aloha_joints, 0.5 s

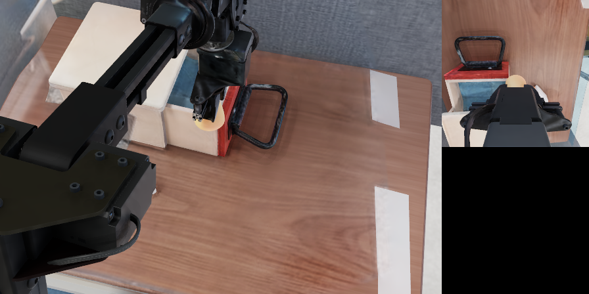R joints -4 18 -2 3 76 89, 362 -18 130, -6 0 -100, -100 4 6, 23. Camera 13 -118 612, 51 13 -85, 25 -97 0
[-0.064, 0.317, -0.035, 0.049, 1.327, 1.553, 0.46]

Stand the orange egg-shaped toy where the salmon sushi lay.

[-0.161, 0.161, 0.253, 0.045, 1.150, 1.448, 0.00]
